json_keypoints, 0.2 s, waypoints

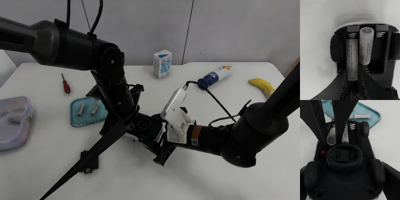R 243 -24 68, 45 75 -49, 87 -48 8, 80. L 253 32 80, 0 -16 -99, 87 -48 8, 12. Camera 3 -15 465, 66 -2 -75, -2 -100 1
{"right": {"points": [188.3, -113.6, 126.3, 199.1, -0.2, 63.8, 286.3, -47.9, 71.8]}, "left": {"points": [252.9, 51.0, 198.6, 267.5, 24.1, 81.4, 239.2, 39.7, 78.8]}}

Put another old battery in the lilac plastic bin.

{"right": {"points": [188.6, -113.8, 126.3, 217.4, -10.3, 65.5, 268.5, -38.3, 70.1]}, "left": {"points": [251.9, 52.1, 207.2, 261.2, 28.4, 89.5, 243.7, 37.9, 87.9]}}
